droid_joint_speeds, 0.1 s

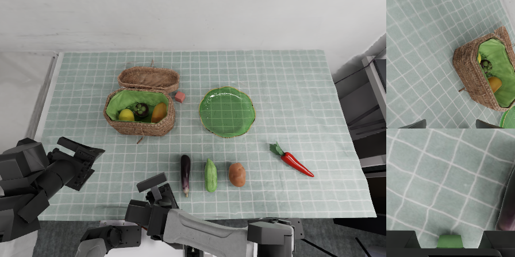R joints 77 119 89 -49 16 55, 100 97 21, 31 11 -94, 36 -93 1, 25. L joints 6 60 66 -62 0 -52, 243 290 210, 57 6 -82, 70 -55 45, 74. Camera 149 0 755, 33 -1 -94, -4 -100 0

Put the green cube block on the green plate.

[-0.16, -0.03, 0.56, -0.90, -0.05, -0.15, 1.00, 0.00, 0.00, 0.00, 0.00, 0.00, 0.00, 0.00]
